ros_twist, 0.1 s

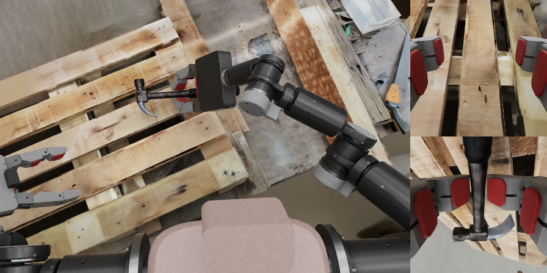R 514 121 168, 23 54 -81, -95 -3 -30, 15. L 268 412 233, 28 -71 -64, -94 -35 -2, 106. Camera 34 49 1213, 31 -1 -95, -5 -100 -1

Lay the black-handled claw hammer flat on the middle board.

right_twist: {linear: {x: -0.002, y: 0.002, z: -0.051}, angular: {x: 0.01, y: 0.02, z: -0.02}}
right_gripper: {position: 0.014}
left_twist: {linear: {x: 0.000, y: 0.000, z: 0.000}, angular: {x: 0.00, y: 0.00, z: 0.00}}
left_gripper: {position: 0.106}
